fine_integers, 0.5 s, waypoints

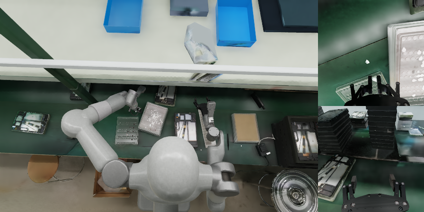R 459 -217 198, 95 15 -29, 16 -99 1, 71. L 405 233 73, -1 0 -100, -35 -94 0, 10. Camera 61 46 1282, 30 2 -95, 4 -100 -1
45900,-21720,19788,-24503,-2025,-18175,7060,40517,23301,7315,-30900,5532,97,1037

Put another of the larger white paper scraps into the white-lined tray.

45900,-21720,19788,-24503,-2025,-18175,7060,39174,17696,7995,-30901,5610,45,348
